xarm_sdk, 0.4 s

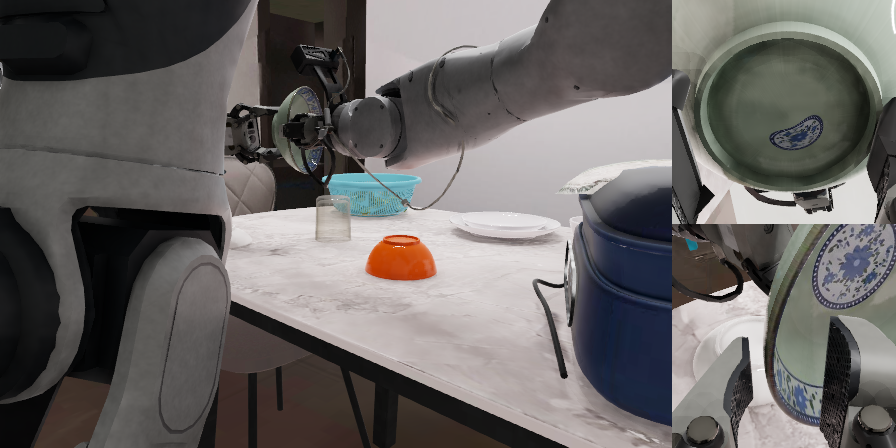R 303 -16 220, 49 87 -1, 87 -49 0, 28. L 369 36 219, 21 -98 4, -17 0 99, 67. Camera -469 -392 222, 92 35 -18, 36 -93 0
right.set_servo_cartesian([302.8, -16.4, 219.7, 164.3, -89.3, 76.1])
right.set_gripper_position(199)
left.set_servo_cartesian([368.5, 36.4, 219.0, 87.7, -9.4, 12.5])
left.set_gripper_position(472)

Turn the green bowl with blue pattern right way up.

right.set_servo_cartesian([307.6, -8.4, 220.4, 167.9, -89.7, 72.7])
right.set_gripper_position(0)
left.set_gripper_position(317)
